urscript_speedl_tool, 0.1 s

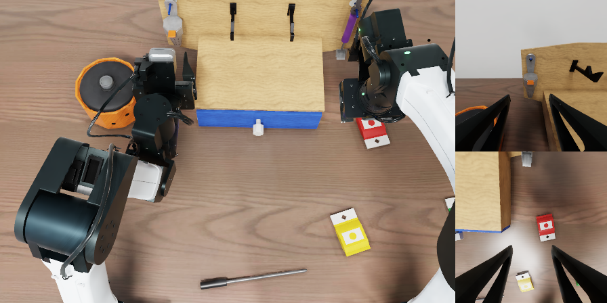R 230 789 377, 3 97 24, 100 -3 3, 58. L -121 762 466, 2 10 99, 100 -1 -2, 61. Camera 915, -2 94 35, 100 2 0

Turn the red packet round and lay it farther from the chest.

speedl(in_tool([-0.014, 0.124, 0.164, 0.05, -0.57, -0.22]), a=5) # right
rq_move(58) # right
speedl(in_tool([0.000, 0.000, 0.000, 0.00, 0.00, 0.00]), a=5) # left
rq_move(82) # left
